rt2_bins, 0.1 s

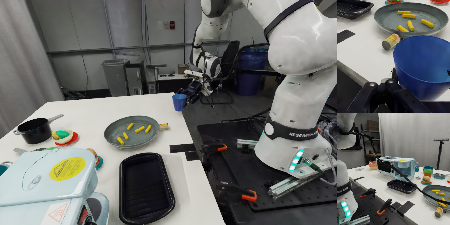R 259 -444 69, 75 52 -41, 58 -82 1, 68. Camera 376 377 461, -6 -88 -47, -100 9 -4

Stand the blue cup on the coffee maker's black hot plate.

0 137 145 132 128 128 128 172
